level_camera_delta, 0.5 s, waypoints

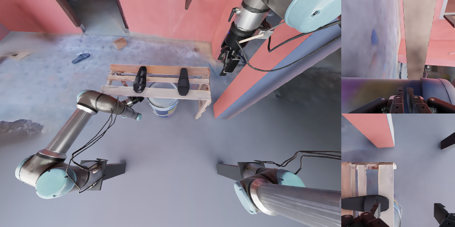R 225 368 376, -1 100 0, -7 0 -100, 88. L -259 946 602, 78 19 59, 13 -98 15, 10. Camera 1178, 0 92 38, 100 1 0

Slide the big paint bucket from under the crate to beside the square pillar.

R500500501500500500499 L498447473510496495490
